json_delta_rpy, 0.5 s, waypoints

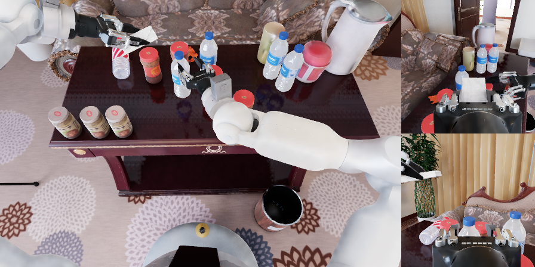R 650 74 205, 86 48 -17, 49 -87 -1, 54. L 637 190 303, 42 -75 -51, -87 -49 0, 50. Camera 74 -1 764, 49 3 -87, 5 -100 0

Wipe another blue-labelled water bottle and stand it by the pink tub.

{"right": {"position": {"x": 37.7, "y": 29.6, "z": -10.2}, "rotation": {"roll": -0.4, "pitch": 0.1, "yaw": 0.6}, "grip": 0.54}, "left": {"position": {"x": -0.1, "y": 0.0, "z": 0.0}, "grip": 0.06}}
